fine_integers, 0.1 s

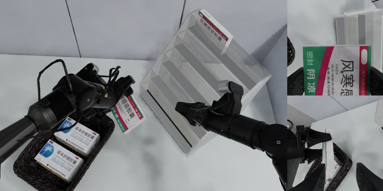R 280 -132 325, 56 67 -48, 23 -69 -69, 39. L 349 40 239, 41 -34 -85, 42 -75 51, 73. Camera -20 -7 897, 50 -3 -86, 1 -100 4
27991,-13249,32474,-21831,362,-8134,3900,34936,3956,23874,25399,7345,4303,7348

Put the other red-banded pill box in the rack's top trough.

27972,-11783,31900,-21329,1109,-7795,3944,35439,878,25910,24637,6012,4374,6919
